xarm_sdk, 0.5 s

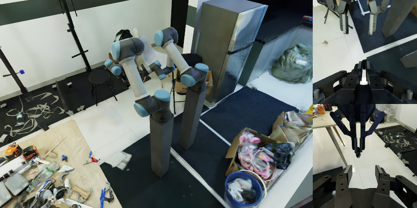R 559 46 170, 42 76 -50, 88 -48 0, 44. L 590 131 168, -23 -44 -87, -89 47 0, 7. Camera -627 962 1265, 50 -51 -70, -72 -69 0
right.set_servo_cartesian([559.4, 45.6, 170.3, -179.8, -60.3, 61.2])
right.set_gripper_position(440)
left.set_servo_cartesian([589.8, 131.3, 168.1, 179.8, -29.7, -117.6])
left.set_gripper_position(67)

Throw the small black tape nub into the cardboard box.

right.set_servo_cartesian([562.3, 52.6, 164.0, -179.7, -60.3, 61.1])
right.set_gripper_position(441)
left.set_servo_cartesian([594.0, 120.1, 162.7, 180.0, -30.1, -118.2])
left.set_gripper_position(0)
